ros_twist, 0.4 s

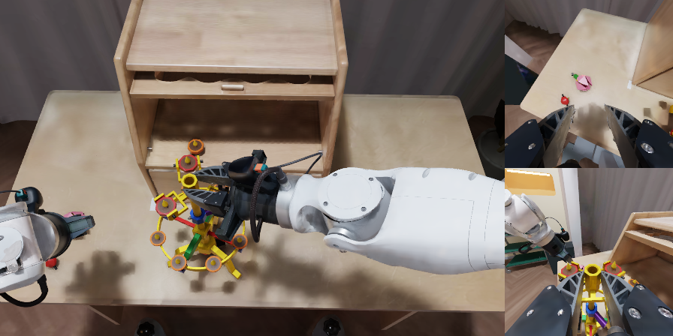R 395 51 317, 33 89 -33, 94 -35 1, 24. L 375 307 166, 44 16 -88, 35 -94 0, 50. Camera 94 -45 861, 52 -1 -85, -1 -100 0

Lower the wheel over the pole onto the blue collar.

right_twist: {linear: {x: 0.000, y: 0.002, z: -0.024}, angular: {x: 0.00, y: 0.00, z: 0.00}}
right_gripper: {position: 0.000}
left_twist: {linear: {x: 0.000, y: 0.000, z: 0.000}, angular: {x: 0.00, y: 0.00, z: 0.00}}
left_gripper: {position: 0.050}
